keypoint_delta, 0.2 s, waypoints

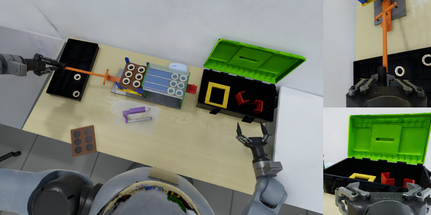R 403 831 198, -2 26 97, 100 0 2, 103. L -489 779 466, 37 81 46, -25 57 -79, 20. Camera 948, 0 95 31, 100 0 0

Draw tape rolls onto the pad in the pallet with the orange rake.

L497518467508485520494507489
